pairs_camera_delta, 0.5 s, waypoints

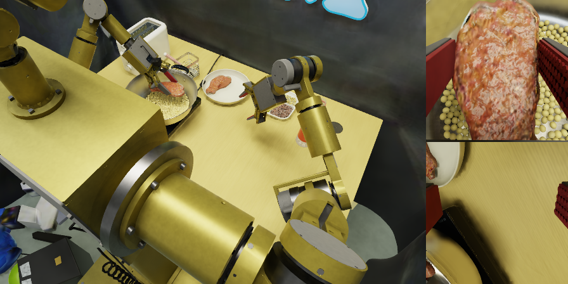R 118 -125 992, -34 15 93, 33 94 -3, 77. L -160 -211 1050, 61 61 52, -30 77 -55, 57. Camera 863, 0 -58 -81

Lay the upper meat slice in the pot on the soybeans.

R: position x=+0 y=+3 z=+1 rotation rx=+0.0 ry=-0.4 rz=-0.2 grip=+1 | L: position x=-11 y=+22 z=+18 rotation rx=+0.1 ry=-0.2 rz=-0.1 grip=-7
